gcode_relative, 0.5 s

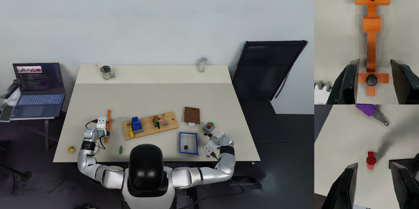R 234 -377 71, 16 -19 -97, 77 63 0, 37. L 316 267 46, 45 -4 -89, -6 -100 1, 35. Camera -180 -18 1068, 57 -2 -82, 0 -100 2

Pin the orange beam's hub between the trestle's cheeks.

T1 G91 G1 X0.1 Y-0.5 Z-1.5 A-0.1 B-0.2 C0.0 S38.4
T2 G91 G1 X0.1 Y0.1 Z-0.5 A0.0 B0.0 C0.0 S36.0
